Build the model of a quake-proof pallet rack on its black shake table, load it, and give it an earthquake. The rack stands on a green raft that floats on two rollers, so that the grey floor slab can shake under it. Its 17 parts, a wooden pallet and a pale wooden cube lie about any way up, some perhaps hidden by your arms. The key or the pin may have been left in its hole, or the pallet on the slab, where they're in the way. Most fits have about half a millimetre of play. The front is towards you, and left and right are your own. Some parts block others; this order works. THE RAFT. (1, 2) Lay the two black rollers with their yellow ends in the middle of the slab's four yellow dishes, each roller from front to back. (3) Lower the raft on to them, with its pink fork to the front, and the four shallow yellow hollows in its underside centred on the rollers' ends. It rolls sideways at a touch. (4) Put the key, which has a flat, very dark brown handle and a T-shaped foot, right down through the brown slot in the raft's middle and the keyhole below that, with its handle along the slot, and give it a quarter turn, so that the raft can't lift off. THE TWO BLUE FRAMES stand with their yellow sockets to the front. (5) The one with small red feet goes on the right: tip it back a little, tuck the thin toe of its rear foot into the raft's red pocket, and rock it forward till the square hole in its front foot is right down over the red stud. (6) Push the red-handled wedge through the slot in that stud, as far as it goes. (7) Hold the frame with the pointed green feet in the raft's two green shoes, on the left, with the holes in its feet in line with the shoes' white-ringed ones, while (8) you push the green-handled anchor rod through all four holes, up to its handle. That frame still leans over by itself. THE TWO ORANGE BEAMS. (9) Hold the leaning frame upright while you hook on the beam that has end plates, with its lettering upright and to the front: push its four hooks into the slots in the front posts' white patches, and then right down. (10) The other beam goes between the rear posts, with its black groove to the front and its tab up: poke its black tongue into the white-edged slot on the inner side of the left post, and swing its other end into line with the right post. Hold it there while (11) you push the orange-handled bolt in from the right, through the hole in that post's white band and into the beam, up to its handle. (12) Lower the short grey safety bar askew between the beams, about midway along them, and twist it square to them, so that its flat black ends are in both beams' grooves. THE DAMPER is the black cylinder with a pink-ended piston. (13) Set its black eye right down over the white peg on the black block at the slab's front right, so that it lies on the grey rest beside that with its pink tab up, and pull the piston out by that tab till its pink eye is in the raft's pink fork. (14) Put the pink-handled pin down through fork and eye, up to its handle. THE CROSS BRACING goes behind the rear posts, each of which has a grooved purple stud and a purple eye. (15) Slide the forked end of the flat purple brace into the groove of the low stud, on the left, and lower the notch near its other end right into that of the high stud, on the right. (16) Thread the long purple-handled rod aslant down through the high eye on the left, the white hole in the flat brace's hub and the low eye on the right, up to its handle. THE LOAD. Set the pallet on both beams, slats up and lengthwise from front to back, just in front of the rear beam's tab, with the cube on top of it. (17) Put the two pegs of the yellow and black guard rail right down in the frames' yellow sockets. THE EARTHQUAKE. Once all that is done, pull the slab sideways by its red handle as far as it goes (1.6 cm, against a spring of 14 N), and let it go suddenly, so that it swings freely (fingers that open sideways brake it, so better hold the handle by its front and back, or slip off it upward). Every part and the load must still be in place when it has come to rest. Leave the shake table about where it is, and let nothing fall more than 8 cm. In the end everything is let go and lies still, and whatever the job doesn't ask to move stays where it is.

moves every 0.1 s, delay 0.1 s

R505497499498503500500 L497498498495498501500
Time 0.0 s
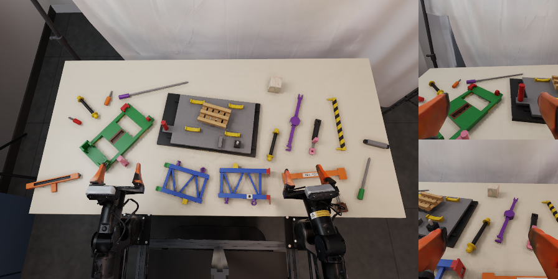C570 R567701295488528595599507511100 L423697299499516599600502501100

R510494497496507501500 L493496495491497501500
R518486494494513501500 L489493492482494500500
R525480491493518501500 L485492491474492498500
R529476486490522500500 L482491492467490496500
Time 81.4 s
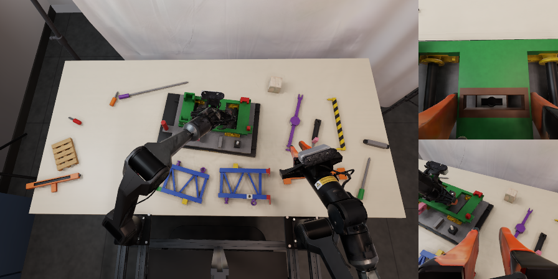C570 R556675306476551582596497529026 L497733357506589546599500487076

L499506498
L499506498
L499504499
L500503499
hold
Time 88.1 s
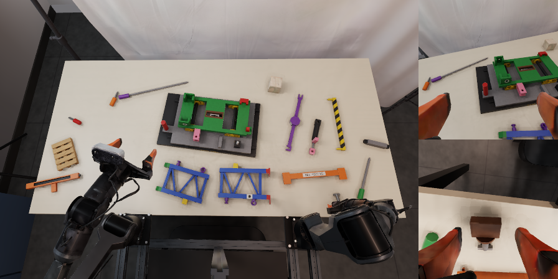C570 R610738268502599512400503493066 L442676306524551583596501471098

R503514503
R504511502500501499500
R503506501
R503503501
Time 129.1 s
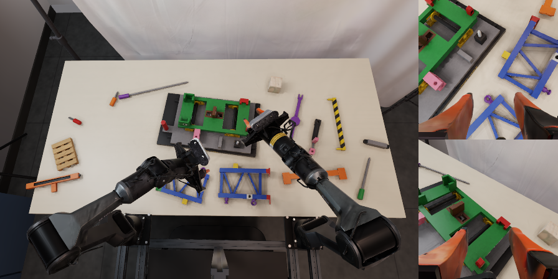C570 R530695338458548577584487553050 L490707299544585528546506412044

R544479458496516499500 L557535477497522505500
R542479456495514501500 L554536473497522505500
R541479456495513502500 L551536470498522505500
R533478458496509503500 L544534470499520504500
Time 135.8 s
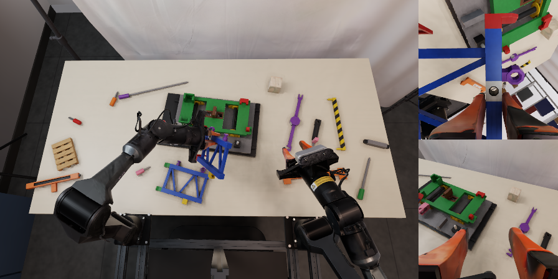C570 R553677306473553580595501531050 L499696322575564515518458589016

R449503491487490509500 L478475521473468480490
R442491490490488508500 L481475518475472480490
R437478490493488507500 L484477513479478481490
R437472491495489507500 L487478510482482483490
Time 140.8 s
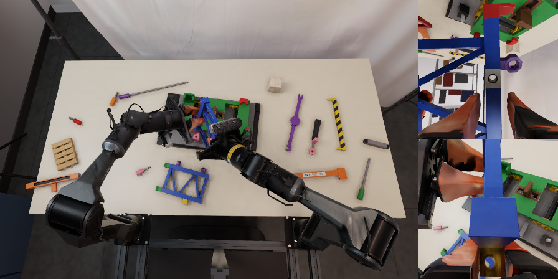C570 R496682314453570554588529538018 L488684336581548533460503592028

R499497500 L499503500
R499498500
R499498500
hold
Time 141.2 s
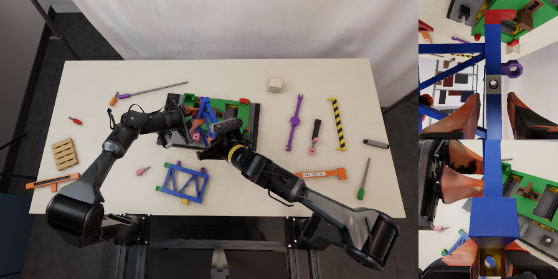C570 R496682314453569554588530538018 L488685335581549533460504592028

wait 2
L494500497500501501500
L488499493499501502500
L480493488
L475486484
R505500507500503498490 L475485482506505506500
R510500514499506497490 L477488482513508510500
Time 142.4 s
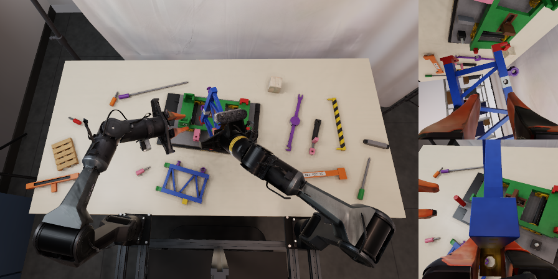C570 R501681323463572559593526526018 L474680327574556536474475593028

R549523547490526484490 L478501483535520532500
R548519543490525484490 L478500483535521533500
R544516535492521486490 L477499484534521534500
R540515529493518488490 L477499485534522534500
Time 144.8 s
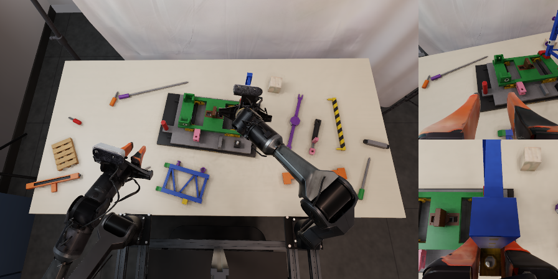C570 R522698345505584554599504484018 L442676306524552582596501471028

L499497500
L499498500
hold
hold
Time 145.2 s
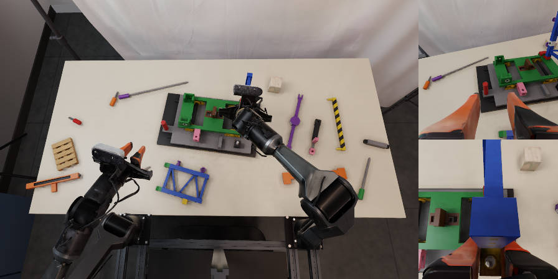C570 R522698345505584554599504484018 L442676306524551583596502471028

hold
R500502501
R501504501500500499490
R501504504501499499490
R500503506
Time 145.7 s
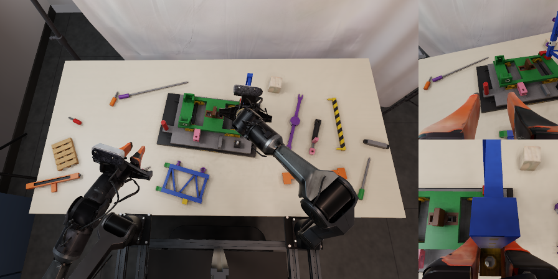C570 R523698345506584554599503484018 L442676306524551583596502471028

R499501509502498500490
R497500511
R498502511
R499504511501500500490
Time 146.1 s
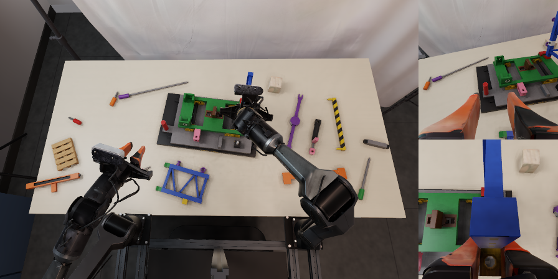C570 R524698346506584554599502485018 L442676306524551583596502471028

R499504508
R499503506
R499503505
R499503504
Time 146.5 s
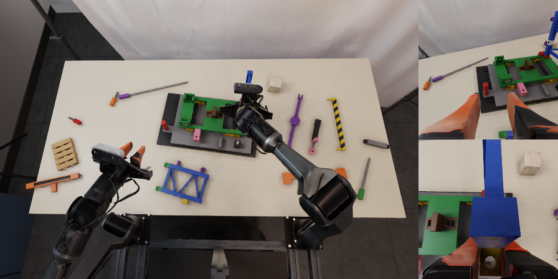C570 R523698347506583555599502486018 L442676306524551583596502471028

R500503504
R499503504
R499503503
R499503502
R499502500
R499502500
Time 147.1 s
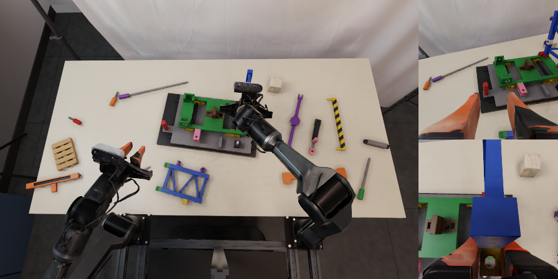C570 R524699348506583555599502486018 L442676306524551583596502471028

R499502499
R500502499
hold
R500502499
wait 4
R499502496501500500490
R498502492502500501490
R498503491503500500490
R498504491504500500490
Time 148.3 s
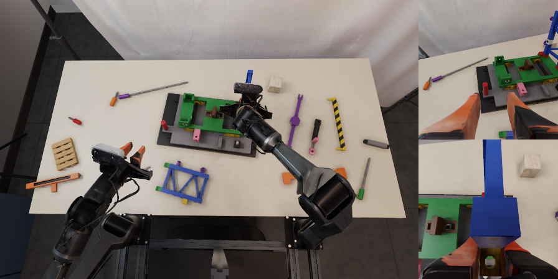C570 R523699348506582557599503485018 L442676306524551583596502471028

R498504492504500500490
R498504492504499500490
R498504492503499499490
R498504492503499499490
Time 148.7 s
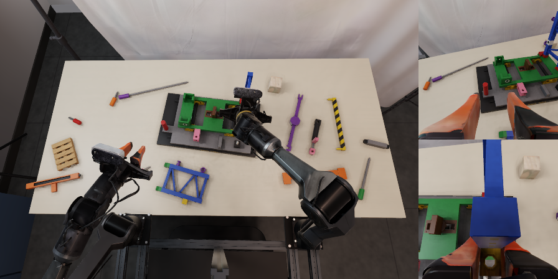C570 R523700347506579561599503485018 L442676306524551583596502471028

R498504492503499499490
R498504492504500500490
R498504492504500500490
R498504493504500500490
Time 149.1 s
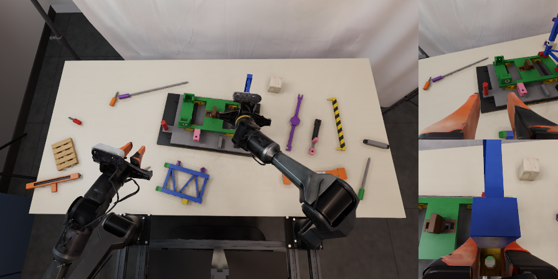C570 R523701345507576564599503486018 L442676306524551583596502471028

R498504493503500500490
R498504493503500500490
R498504493503500500490
R498505493503500501490
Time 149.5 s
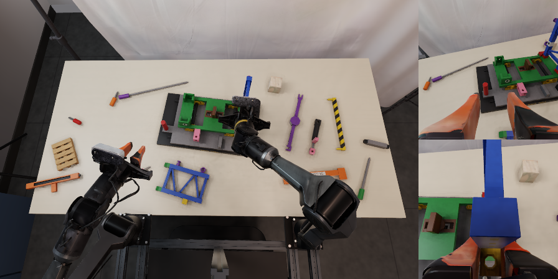C570 R523702344508573568599502486018 L442676306524551583596502471028

R499505495503500500490
R499506497
R499504498
R499503499
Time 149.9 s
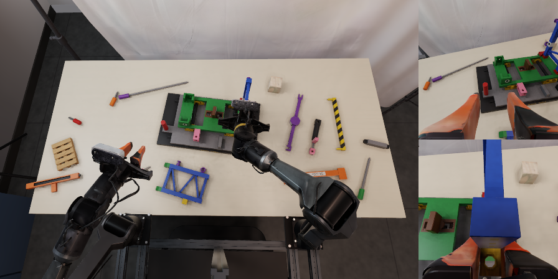C570 R523703343508571570599503486018 L442676306524551583596502471028

R500503499
R500503499
R500503499
R500503499
R500503499
R499503499
R500501499
R500498500
R500498500500500500514
R500498500500500500514
R500498500500500500511
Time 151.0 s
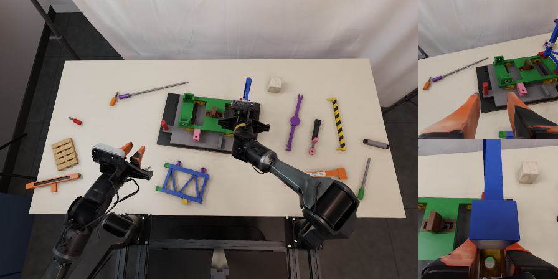C570 R523704343508571570599503486019 L442676306524551583596502471028

R500497500
R500496500
R500496500
R500496500
R500496500
R500496500
R500497500
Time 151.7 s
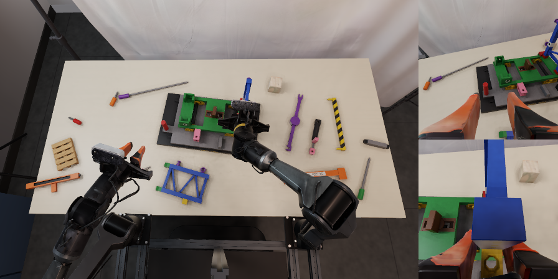C570 R523704343508571570599502486030 L442676306524551583596502471028

R499497500
R499497500
R499497500
R499497500
R499497500
R499498500
hold
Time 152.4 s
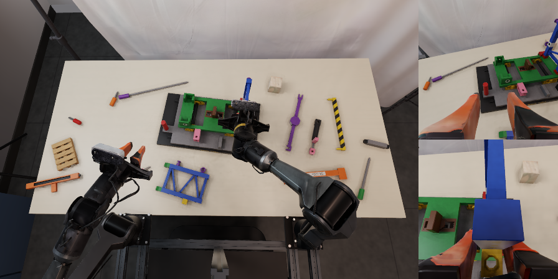C570 R522704343508571570599503486030 L442676306524551583596502471028

hold
hold
R498495494 L494502506498496499517
R496491488 L487505512496491499517
R496483480 L477510520494485499508
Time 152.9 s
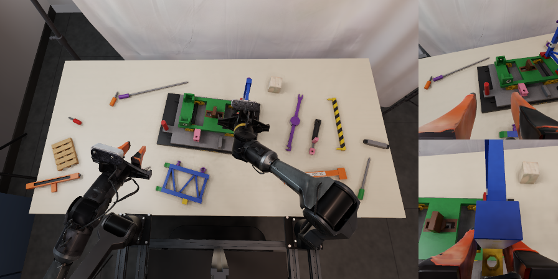C570 R522703343507571570599503487030 L440676307522551583597501474040

R498478476 L470515525491481500500
R503474467498499499500 L460523529489477500500
R507474460496498500500 L454528530487474500500
R517476461495494503500 L452532530487474500500
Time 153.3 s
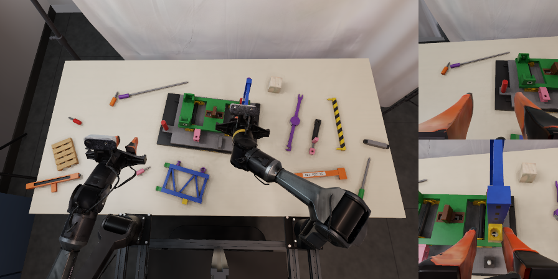C570 R520694334505571571599505488030 L430681314505559581600498496044

R527481464494491504500 L451534529486474499500
R537485470496487504500 L452535528487474499500
R543486475499485504500 L452536527487474498500
R543486478504484502500 L451538526489475498500
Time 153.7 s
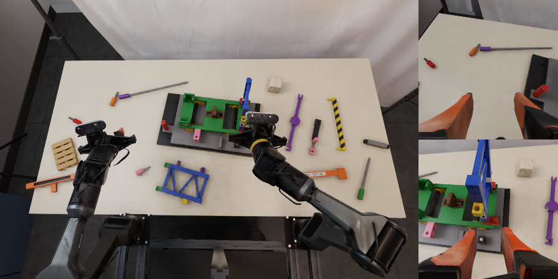C570 R529685323493573568599511498030 L415692324483571568596498526044

R542485479508484501500 L451539525490476497500
R540487478512486498500 L451539524491476497500
R538489477514487496500 L452539524492477497500
R531492478514489495500 L452540524493478498500
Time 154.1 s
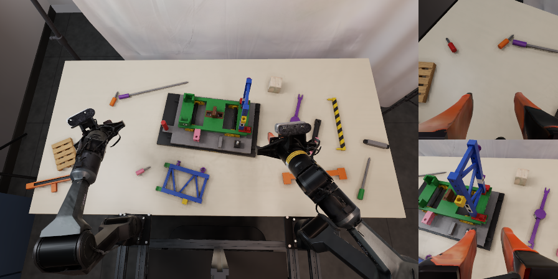C570 R544678315481566573598512515030 L399705332469580552585500552044

R526495480514490494500 L451542523494478498500
R519498484512492494500 L450542523495479498500
R514500487511494495500 L450542522497479498500
R509500491508496496500 L450541521499481499500
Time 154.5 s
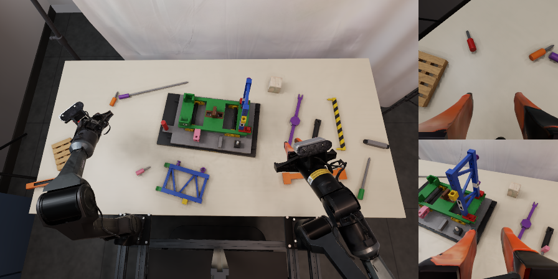C570 R554675308477555580597503526030 L383718340460583538570501572044

R507500494506497497500 L451541521500481500500
R504500497503498499500 L454537519501484500500
L458532517501486501500
R499503501 L465526513501489501500
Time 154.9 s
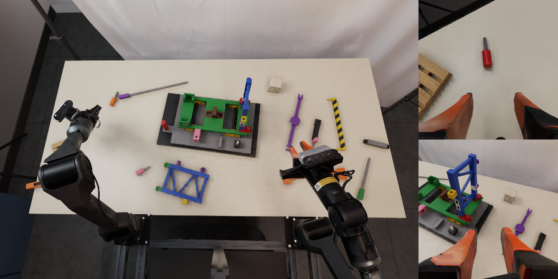C570 R556674305476551583596498529030 L367731348454584529553499585044

R499504501 L470522511501491501500
R500504502 L480517507501495501500
R501504502 L488512505
R501503502 L494508502
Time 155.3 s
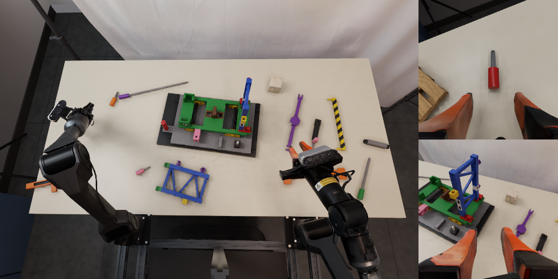C570 R556674305475550583595498530030 L358737352451583527545497589044

R500502502 L497505500
L498504498
L499503498
L499503498
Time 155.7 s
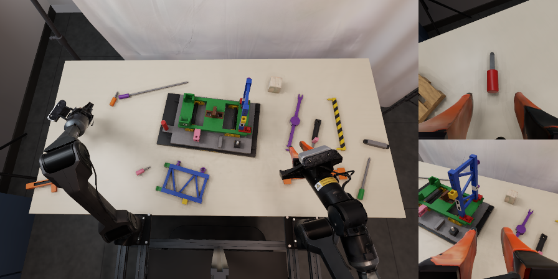C570 R556675306475550583596498529030 L358738353451582528545497589044

L499504498
L499503498
L499502498
hold
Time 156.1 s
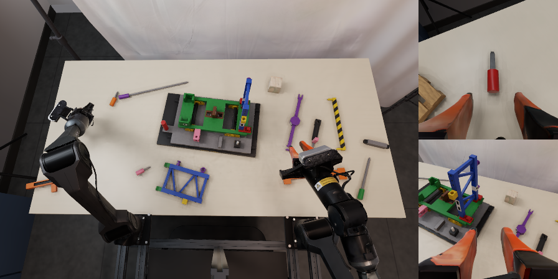C570 R556675306475550583596498529030 L358738352451583527545497589044

hold
hold
hold
L496506502499500501500
L492511505
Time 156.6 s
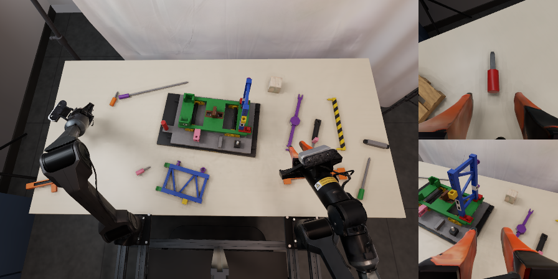C570 R556675306476550583596498529030 L358738352451583527545497589044

L489517507
L487519507499499501500
L488516506
L490513505
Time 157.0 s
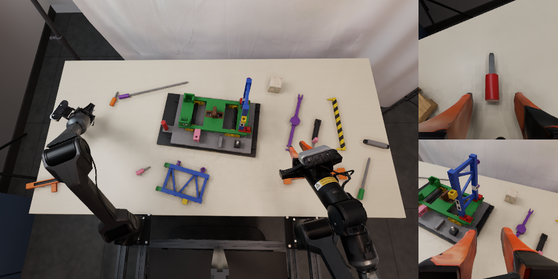C570 R556675306476550583596498529030 L355744355449582526545500589044

L494507503
L497503502
L499500502
L500499502
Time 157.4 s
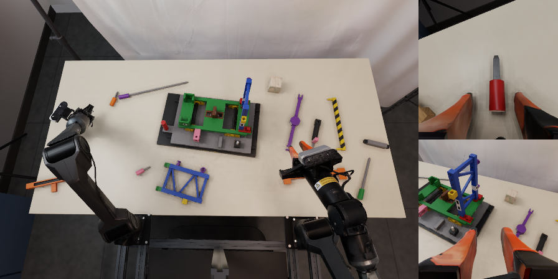C570 R556675306476550583596498529030 L352747355449582524544501590044

L500499502501501499460
L500499501500501499460
L500499501500500500470
L500500500500500500484
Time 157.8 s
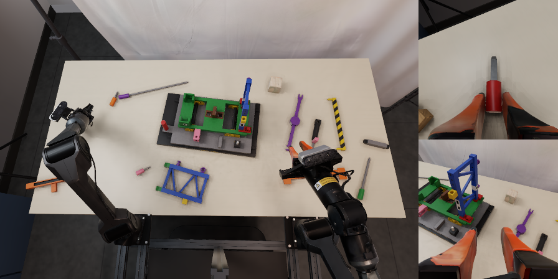C570 R556675306476550583596498529030 L352747355449582525545500590016

L500500500500500500484
L501500500500500500484
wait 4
L500490499
L500480498500499500490
L503470500
L505464502500500501490
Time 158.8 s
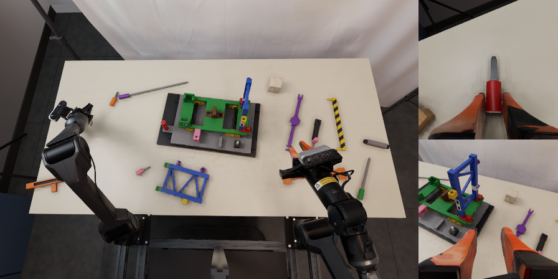C570 R556675306476550583596498529030 L352746355450583525545500589016

L520468505498503502490
L534474506496506502490
L551474508496509504490
L562471509496510506490
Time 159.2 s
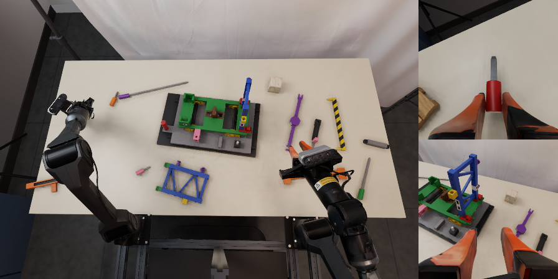C570 R556675306476550583596498529030 L359735357449582526548502588016

L569469506496511507490
L571468504497510507490
L571469497498510507490
L570470493498509507490
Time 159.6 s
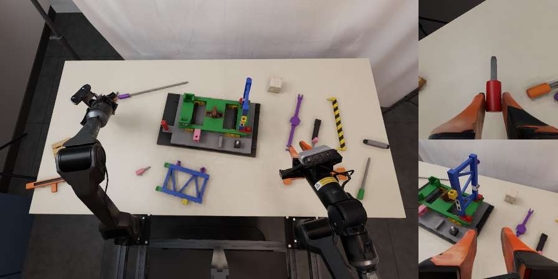C570 R556675306476550583596498529030 L379727361448580529558508581016

L570472488499509507490
L570473485500509506490
L570476480501509505490
L569477477501509504490
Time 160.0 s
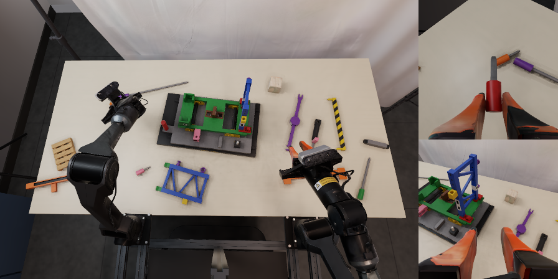C570 R556675306476550583596498529030 L404718359447577536567513573016

L569482474502509503490
L570485471502509501490
L570490470502509500490
L570493471502510500490
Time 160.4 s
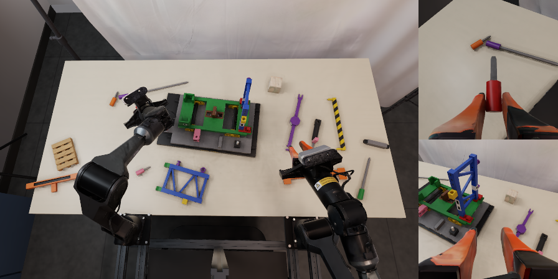C570 R556675306476550583596498529030 L432712351450574546577513563016

L572497473502512499490
L573501475501513498490
L575504477501515497490
L578507478501516496490
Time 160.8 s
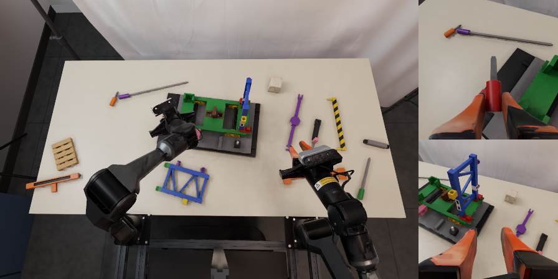C570 R556675306476550583596498529030 L458711343460573555586510550016

L576511477501517497490
L576512476501518497490
L575513475501519497490
L575514474501520498490
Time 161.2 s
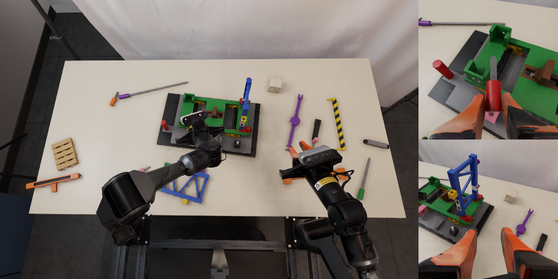C570 R556675306476550583596498529030 L483714335475574563595506531016

L573515472502520498490
L571516471502520498490
L565516471501519498490
L559516471501517499490
